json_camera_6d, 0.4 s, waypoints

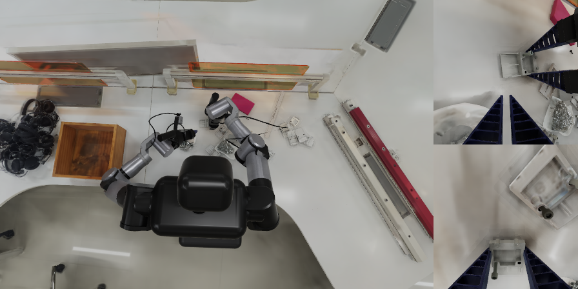R -37 -126 1414, -12 17 98, 1 99 -17, 44. L -123 -79 1381, 52 -32 79, 83 -1 -55, 11. Camera 1385, 0 -17 -99
{"right": {"position": [-0.037, -0.126, 1.414], "rotation": [0.992, 0.012, 0.123, 0.009, 0.985, -0.169], "gripper": 0.044}, "left": {"position": [-0.123, -0.079, 1.381], "rotation": [-0.182, -0.948, -0.263, 0.832, -0.006, -0.555], "gripper": 0.011}}

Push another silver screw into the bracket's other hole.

{"right": {"position": [-0.037, -0.126, 1.414], "rotation": [0.992, 0.012, 0.123, 0.010, 0.985, -0.169], "gripper": 0.000}, "left": {"position": [-0.157, -0.054, 1.365], "rotation": [-0.548, -0.819, 0.167, 0.700, -0.559, -0.444], "gripper": 0.010}}
